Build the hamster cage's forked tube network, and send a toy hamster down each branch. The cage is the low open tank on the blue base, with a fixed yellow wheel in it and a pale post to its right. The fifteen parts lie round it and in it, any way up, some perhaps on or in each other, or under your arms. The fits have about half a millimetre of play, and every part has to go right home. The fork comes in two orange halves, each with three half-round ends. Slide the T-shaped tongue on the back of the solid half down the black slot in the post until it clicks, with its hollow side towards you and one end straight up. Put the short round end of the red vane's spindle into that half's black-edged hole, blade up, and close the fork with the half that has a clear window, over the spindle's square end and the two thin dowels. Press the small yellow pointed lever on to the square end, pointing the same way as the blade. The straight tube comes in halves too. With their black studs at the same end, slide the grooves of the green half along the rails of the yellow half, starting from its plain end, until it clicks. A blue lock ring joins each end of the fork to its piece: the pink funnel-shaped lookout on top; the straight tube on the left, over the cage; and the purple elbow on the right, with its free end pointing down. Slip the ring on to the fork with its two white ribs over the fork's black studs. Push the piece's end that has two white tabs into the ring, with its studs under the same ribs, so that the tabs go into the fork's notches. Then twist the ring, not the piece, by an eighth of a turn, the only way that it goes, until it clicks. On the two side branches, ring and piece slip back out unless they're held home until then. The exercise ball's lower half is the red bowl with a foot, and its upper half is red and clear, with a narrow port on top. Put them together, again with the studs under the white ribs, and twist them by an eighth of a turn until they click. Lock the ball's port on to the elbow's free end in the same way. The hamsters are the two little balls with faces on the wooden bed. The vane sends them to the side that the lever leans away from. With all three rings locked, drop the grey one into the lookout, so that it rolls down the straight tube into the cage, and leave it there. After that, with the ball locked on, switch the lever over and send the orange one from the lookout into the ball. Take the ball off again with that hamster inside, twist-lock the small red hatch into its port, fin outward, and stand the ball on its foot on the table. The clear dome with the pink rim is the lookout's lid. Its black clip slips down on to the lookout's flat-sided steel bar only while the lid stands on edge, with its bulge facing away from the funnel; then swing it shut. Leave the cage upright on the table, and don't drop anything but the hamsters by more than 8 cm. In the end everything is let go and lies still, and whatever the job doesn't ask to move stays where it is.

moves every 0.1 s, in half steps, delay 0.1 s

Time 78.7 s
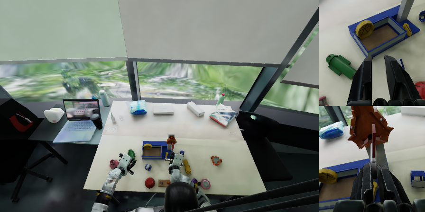C545 R523718361495525597597524498006e561726295 L467717347547550573584499446012e440690269

R496504494
R496504494
R498504494
R498504496
R498504496
R496504496
R498504496
R498504498
R498504498
R498502498
R498502498
R498504498
R498504498
R498502498
R498502498
R498504498
R498502498
R498502498
R498504498
R498504498
R498502498
R498502498
R498502504
R498502510500498500495
R499502514502496500495
R501500516
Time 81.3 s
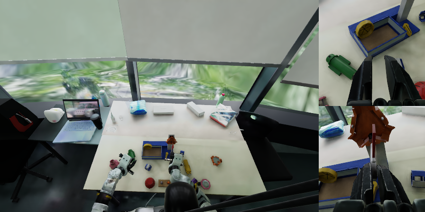C545 R522718361494525597597524499006e561725295 L467717347547550573584499446012e440690269

R501498514
R500498510
R500498504
hold
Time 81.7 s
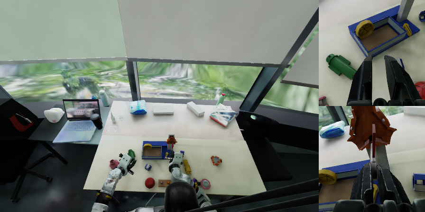C545 R522719363493525597597524500006e561725296 L467717347547550573584499446012e440690269

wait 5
R500498504502498500495
R500498508
R501498512
R501500512
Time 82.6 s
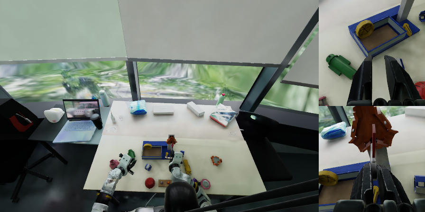C545 R522718364492523597597524502006e561725296 L467717347547550573584499446012e440690269

R502502508
R502502504
hold
hold
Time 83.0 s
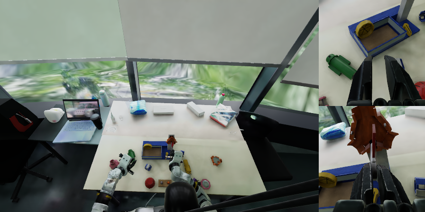C545 R522718365493523597597524502006e561724297 L467717347547550573584499446012e440690269

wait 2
R500502502
R500502506
R500500510
R501500512
R501500512
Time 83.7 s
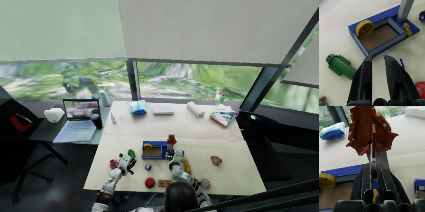C545 R523718366493524597597524502006e561724297 L467717347547550573584499446012e440690269

R501500514
R500500510
R500500504
hold
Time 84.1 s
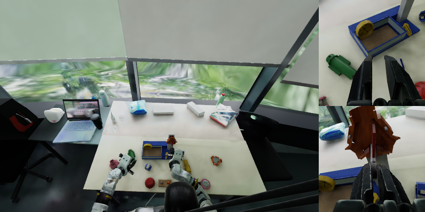C545 R523718368492523597597523502006e561723298 L467717347547550573584499446012e440690269

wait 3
R500500506
R501500512
R503498514
R505498512
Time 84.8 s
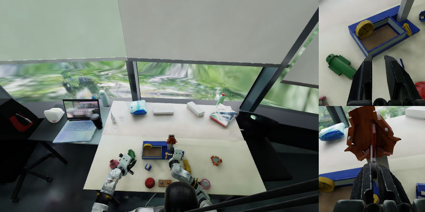C545 R523718370493524597597523502006e561723299 L467717347547550573584499446012e440690269

R504498508
R502498504
R504498504
R504498504
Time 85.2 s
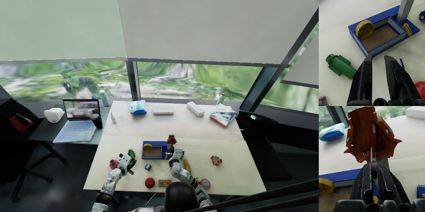C545 R523718370492524597597524502006e560722299 L467717347547550573584499446012e440690269

R502498504
R502498504
R504498504
R504498502
hold
hold
R500500502
R500500500
R502500500500500500514
R502500502500500500512
R500500500500500500508
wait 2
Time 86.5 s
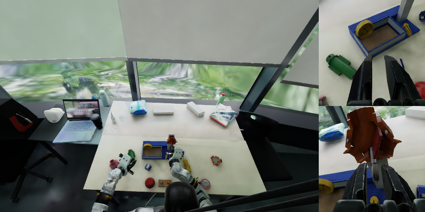C545 R523718371493524597597524502016e560723299 L467717347547550573584499446012e440690269

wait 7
R503494474
R507488446
R534492448496496496540
R556500465494494494540
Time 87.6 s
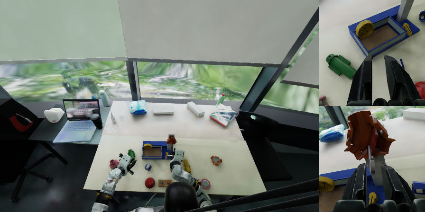C545 R524716366493523597597523501023e563724297 L467717347547550573584499446012e440690269

R573506480492496492540
R573510484492496494532
R573514486490494496520
R574516488490494496507
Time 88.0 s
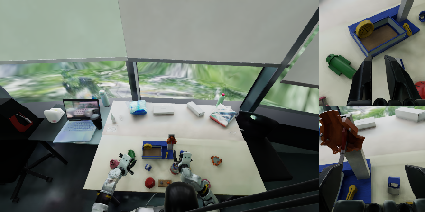C545 R538718362493527596598517502077e573723292 L467717347547550573584499446012e440690269

R574518488492494496500
R576520488492494496500
R576520490492496496500
R576518490494496498500
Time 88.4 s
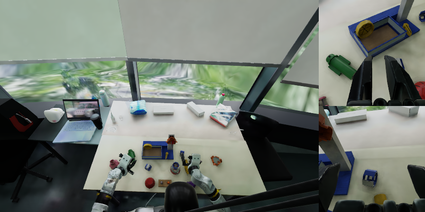C545 R551722360491533594599513505081e583720285 L467717347547550573584499446012e440690269

R578522492492496498500
R580522492494498496500
R582522492494498496500
R584524492494500496500
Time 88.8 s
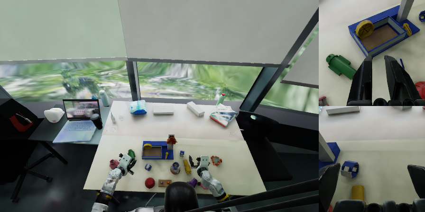C545 R563726357489538592599511508081e590716277 L467717347547550573584499446012e440690269

R586522494496500494500
R586522494496500494500
R590526494496500492500
R590526494496500492500
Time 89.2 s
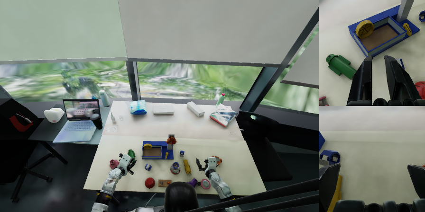C545 R576732356487542590599509510081e594712272 L467717347547550573584499446012e440690269

R590528492496502492500
R590530492496502490500
R590530492494502490500
R586532490494500490500
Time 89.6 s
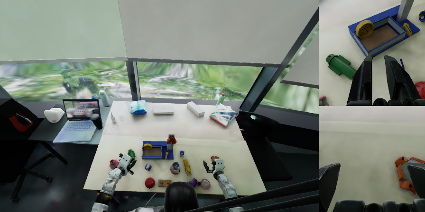C545 R588738355487545588599506511081e595710270 L467717347547550573584499446012e440690269

R576530488494500492500
R566526489496502494500
R556520491496502494500
R544514492
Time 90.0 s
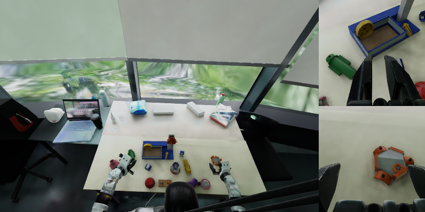C545 R599743354488548587599503512081e595710271 L467717347547550573584499446012e440690269

R536514492
R532512492
R530510495498502498500
R528510493
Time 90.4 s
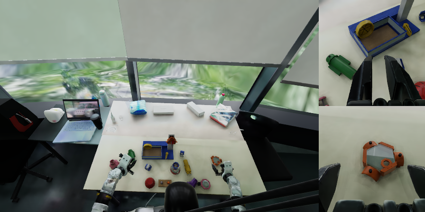C545 R603746353488549586599502513081e595710273 L467717347547550573584499446012e440690269

R526510493
R526510493
R526508493498502498500
R522506493
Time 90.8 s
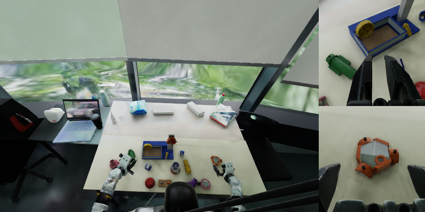C545 R606747353488549586599501513081e594711274 L467717347547550573584499446012e440690269

R516504493
R512500495
R512498495
R512498495
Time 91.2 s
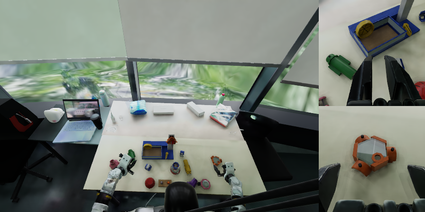C545 R606748353488550586599501514081e594711275 L467717347547550573584499446012e440690269

R512498495
R512498495
R512498495
R510498496
R510498496
R508498498
R506498498
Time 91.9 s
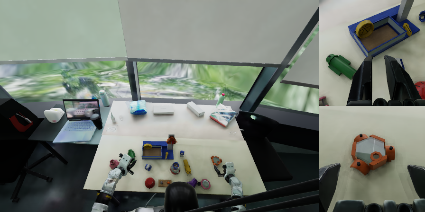C545 R607748352488550586599501513081e594711274 L467717347547550573584499446012e440690269

R506498498
R504498500
R504498500
R504498500
R504496500
R504496500
R504496500
R504496500
R504498500
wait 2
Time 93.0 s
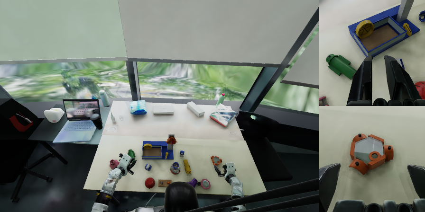C545 R608748352489550586599501513081e594711275 L467717347547550573584499446012e440690269

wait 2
R497506516
R495512530500502498500
R494522532
R493528518494500498500
R495526514494500498500
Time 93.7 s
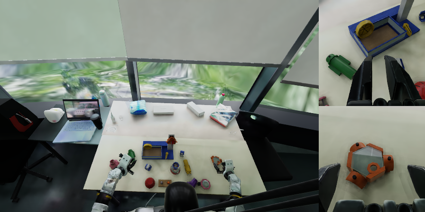C545 R607748358490549587599500511081e593711280 L467717347547550573584499446012e440690269

R493522512
R493520512
R493518512
R493518512
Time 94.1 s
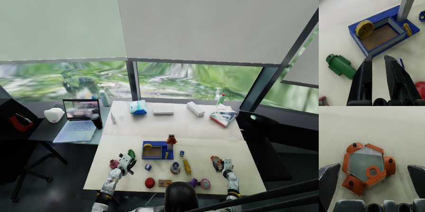C545 R607751360491550586599500510081e591712284 L467717347547550573584499446012e440690269

R491518512
R490516508
R492512504498498500460
R492508502498496500460
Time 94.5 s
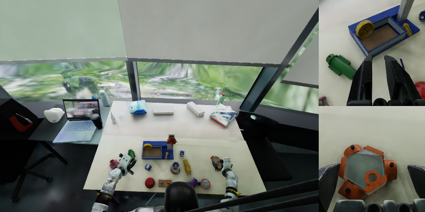C545 R607752362491550586599500510074e589712287 L467717347547550573584499446012e440690269

R490506502498496500460
R488508501498496498460
R488506503498496498460
R488506503
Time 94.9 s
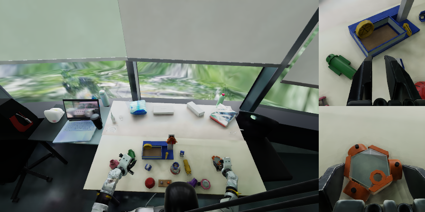C545 R608752362491550586599500511068e589712288 L467717347547550573584499446012e440690269

R490508500
R490506500
R490506500
R490506502
R492506500
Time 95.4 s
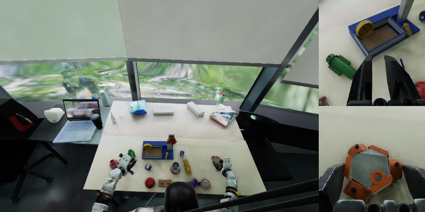C545 R607752362490550586599500511068e589712288 L467717347547550573584499446012e440690269

R492508500
R490506500
R492506500
R490506500
R492508500
R492506502
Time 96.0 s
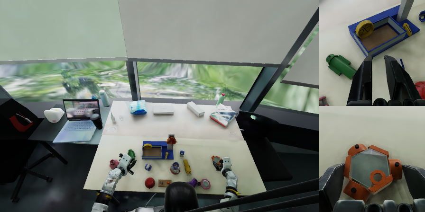C545 R607752362491550586599500511068e589712288 L467717347547550573584499446012e440690269

R492506500
R490506500
R488506501
R490506500
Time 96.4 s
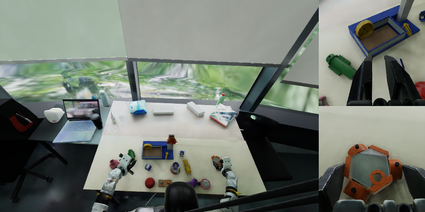C545 R607752362491550586599500511068e589712288 L467717347547550573584499446012e440690269

R492506500
R492506500
R492508500
R492506500
R494506500
R492506500
R492508500
R492506500
R492506500
R484484495498504500490
R475462489498508500490
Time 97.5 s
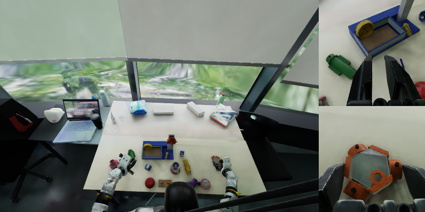C545 R607752362491551586599499511068e589712286 L467717347547550573584499446012e440690269

R449464478500520504490
R429470475506530506490
R441480485506522506490
R443478485508524504490
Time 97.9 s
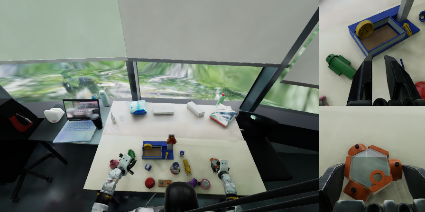C545 R601750356503553585600498497068e592714275 L467717347547550573584499446012e440690269

R449486476506530502490
R449490474504522504490
R459492482504520502490
R465502482504518502490
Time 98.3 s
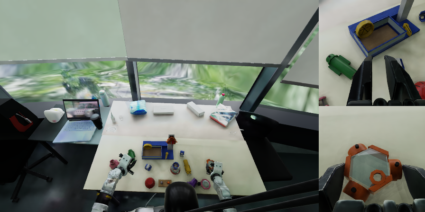C545 R593748353516551585598499482068e590718270 L467717347547550573584499446012e440690269

R463510480502518504490
R469508483500514502490
R478512491500506500490
R484518495
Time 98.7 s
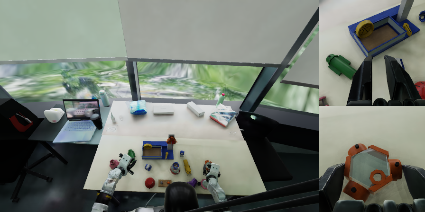C545 R589748350525550583596500471068e586722268 L467717347547550573584499446012e440690269

R490522496
R492522496
R490518498
R490516498
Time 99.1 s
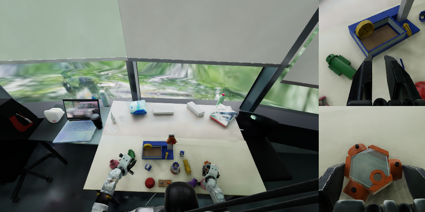C545 R589751350526550583595500470068e585723268 L467717347547550573584499446012e440690269

R490516498
R488510499
R488508499
R488506499
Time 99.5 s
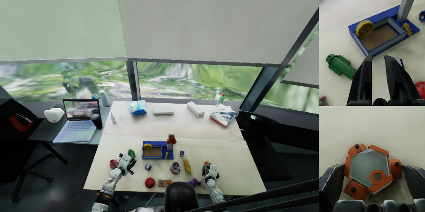C545 R589752350527550583595499470068e585723268 L467717347547550573584499446012e440690269

R488506499
R488506499
R488506499
R490506496
R492506496
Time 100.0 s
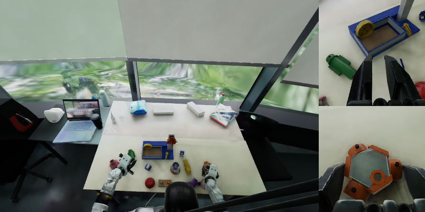C545 R589752350526549583595500470068e584723268 L467717347547550573584499446012e440690269

R494506496
R496506496
R498506498
R496506496
R498506496
R498504498
R498504498
R498506496
R498506496
R498504498
R498504498
R498506498
R498506496
R498504498
R496506498
R498506496
R498504498
R498504498
R498506496
R498506496498500502514
R498506498498500502514
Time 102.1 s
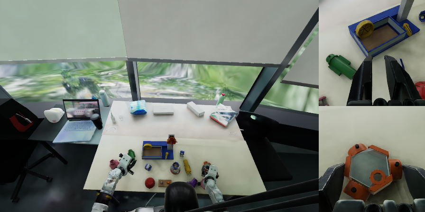C545 R588752350526549583596500470068e584723267 L467717347547550573584499446012e440690269

R498504498498500502511
hold
hold
hold
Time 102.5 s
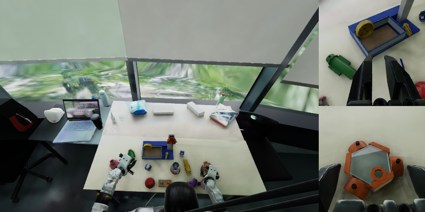C545 R588753349525550583596500471080e584723267 L467717347547550573584499446012e440690269

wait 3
R498488490
R493478480
R490460468
R490448464
R493460476
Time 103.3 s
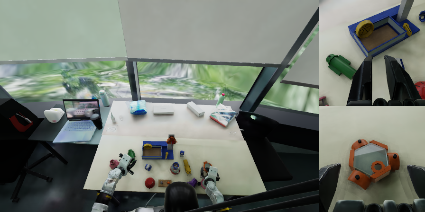C545 R586749345525550583596500471080e585723264 L467717347547550573584499446012e440690269

R496478490
R502494498
R504498498
R504500498
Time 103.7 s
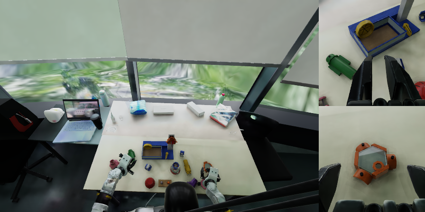C545 R585745344524550583596501471080e586721262 L467717347547550573584499446012e440690269

R504500498
R504500498
R504500498
R504500498
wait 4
R500500502490488496500
R502498504480476495500
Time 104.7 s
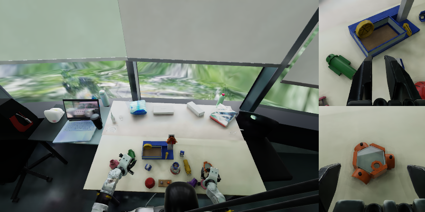C545 R586745343525550583596500472080e587720262 L467717347547550573584499446012e440690269

R502498506474468495500
R502502504472470497500
R502502504474470497500
R502502504474470497500
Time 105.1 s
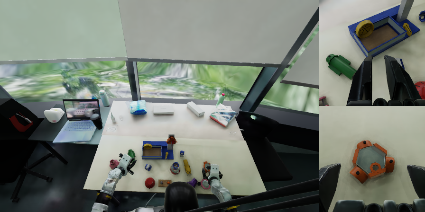C545 R586744344512561578599492490080e593714267 L467717347547550573584499446012e440690269

R504502504474472497500
R502506502472472497500
R504506500472472497500
R508506500472472495500
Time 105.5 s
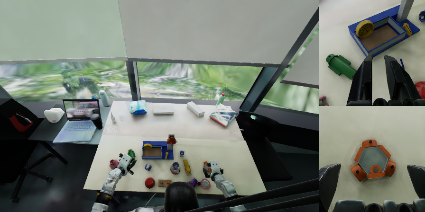C545 R586743345499571570599490511080e597706273 L467717347547550573584499446012e440690269

R512506499472474493500
R514506499472474491500
R516506497470472491500
R518506499470472491500
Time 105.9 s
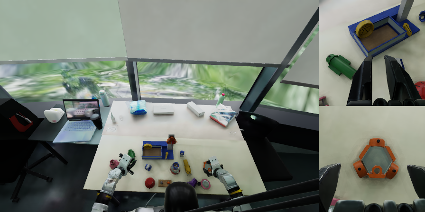C545 R585743346488581557594491532080e598699280 L467717347547550573584499446012e440690269

R520506497470472491500
R522508497469472489500
R522506497471472489500
R522504499471472489500
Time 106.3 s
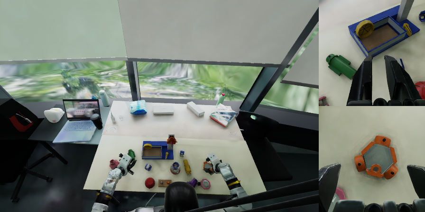C545 R586742346481590540586495551080e596694288 L467717347547550573584499446012e440690269

R518504499470470491500
R518502501471470489500
R520504499482482491500
R518502497490494492500
